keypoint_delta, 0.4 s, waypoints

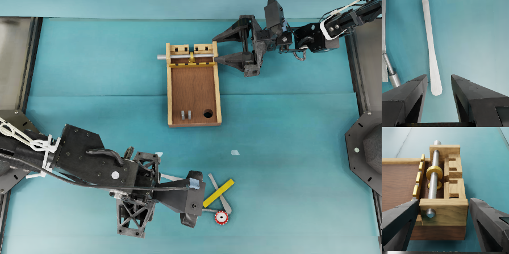R 66 634 393, -99 14 -4, -4 1 100, 45. L -97 618 23, 0 99 -12, -16 -12 -98, 22. Camera 685, 0 96 28, 100 0 0

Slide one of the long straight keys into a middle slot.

R500500500499500545502500455 L506516488499506529495496530
